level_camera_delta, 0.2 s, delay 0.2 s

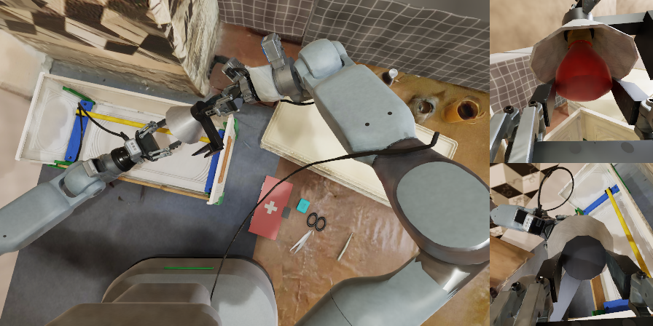R -115 662 193, -86 48 -16, 23 66 72, 46. L -186 721 158, 88 -5 47, 47 9 -88, 56. Camera 1137, -2 100 9, 100 2 0

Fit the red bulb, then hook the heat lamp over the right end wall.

R499499498500500500454 L502497498521481509459
